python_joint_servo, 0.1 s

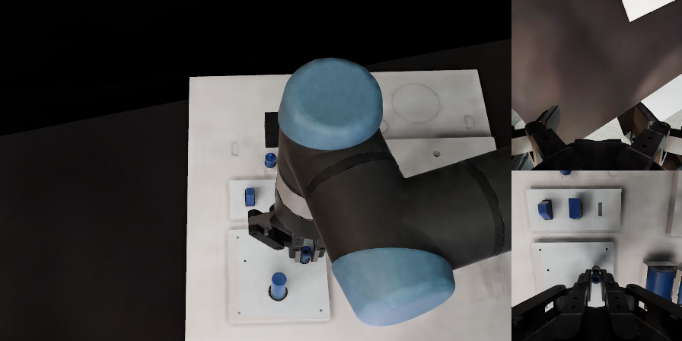R joints -180 -80 125 -136 -90 17, 450 -113 53, 0 0 -100, -29 -96 0, 11. L joints -205 -117 115 -88 -91 17, 323 246 308, -1 -2 -100, -66 -75 2, 85. Camera 186 35 789, 45 -15 -88, -32 -95 0
right.servo_j([-3.134, -1.388, 2.187, -2.369, -1.569, 0.298])
right.gripper.move(0.011)
left.servo_j([-3.570, -2.047, 2.013, -1.536, -1.589, 0.295])
left.gripper.move(0.085)

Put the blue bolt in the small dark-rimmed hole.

right.servo_j([-3.135, -1.384, 2.189, -2.375, -1.569, 0.299])
right.gripper.move(0.000)
